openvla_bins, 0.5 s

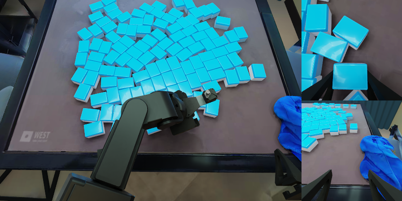R 343 131 394, 0 -72 70, 100 0 -1, 63. L 115 43 488, 55 14 82, 31 88 -36, 50. Camera 485, -1 -37 -93

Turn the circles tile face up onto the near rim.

126 127 127 135 121 121 167 128 122 112 127 127 128 104
